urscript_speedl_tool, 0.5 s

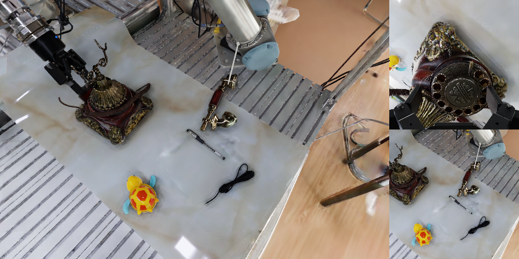R -309 565 462, 56 74 -37, -3 46 89, 88. Camera 656, 3 87 49, 100 -3 0

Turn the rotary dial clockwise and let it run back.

speedl(in_tool([0.010, 0.002, 0.002, 0.00, -0.01, 0.74]), a=5)
rq_move(0)
